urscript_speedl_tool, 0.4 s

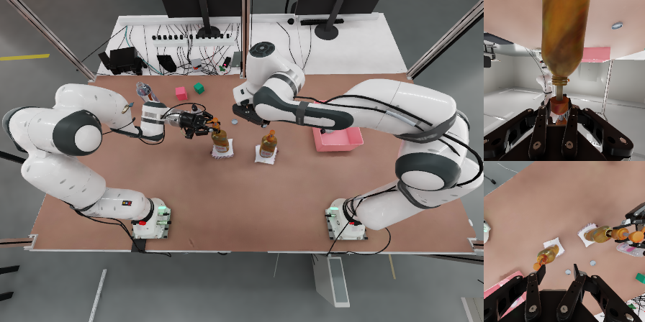R 53 698 455, 0 100 0, -87 0 49, 65. L -133 765 474, 97 0 -24, 24 4 97, 38. Camera 1051, -1 93 36, 100 1 0

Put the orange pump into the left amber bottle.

speedl(in_tool([0.000, 0.000, 0.000, 0.00, 0.00, 0.00]), a=5) # right
rq_move(67) # right
speedl(in_tool([0.049, 0.000, 0.000, 0.01, -0.02, -0.01]), a=5) # left
rq_move(255) # left
